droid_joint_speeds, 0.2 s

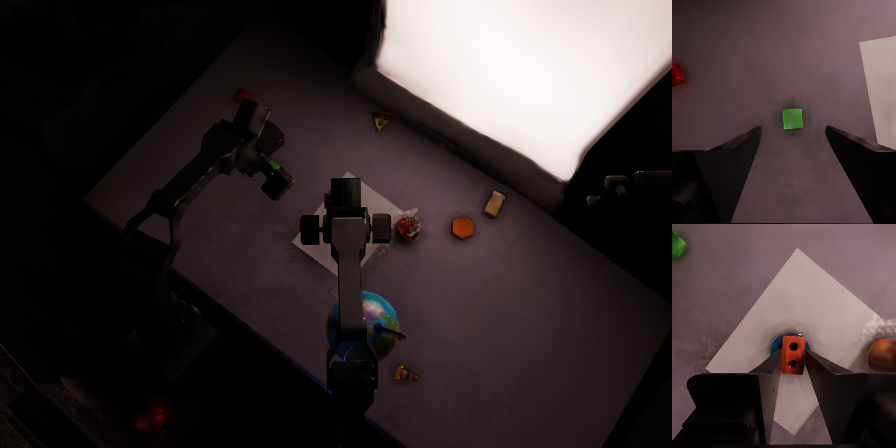R joints 42 141 124 -54 0 0, 414 119 33, 24 21 -95, 67 -75 0, 22. L joints 15 108 77 -42 7 20, 403 338 59, 32 -4 -95, -11 -99 0, 75. Camera 118 -104 1297, 22 18 -96, 65 -76 0

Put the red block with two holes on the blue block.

[0.01, 0.01, -0.03, 0.04, 0.01, 0.00, 1.00, 0.00, 0.00, 0.00, 0.00, 0.00, 0.00, 0.13]
